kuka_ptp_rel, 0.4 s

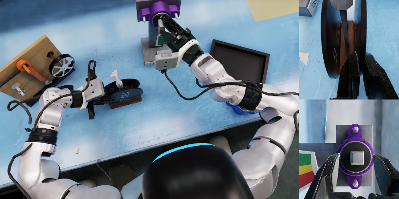R joints -57 -61 50 -27 -15 38 9, 402 -71 250, 90 42 -8, 10 -2 99, 43. L joints -47 57 -38 15 -29 7 -70, 291 116 89, 5 -76 -65, -100 -5 -1, 4. Camera 80 40 720, 27 -6 -96, -23 -97 0

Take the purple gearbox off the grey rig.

R: PTP_REL {A1 -0.55, A2 0.86, A3 0.38, A4 0.97, A5 -0.30, A6 -0.02, A7 0.12}
R: GRIP(39.6)
L: PTP_REL {A1 -0.23, A2 -0.68, A3 -0.44, A4 1.10, A5 0.40, A6 -0.37, A7 -0.18}
L: GRIP(0.0)
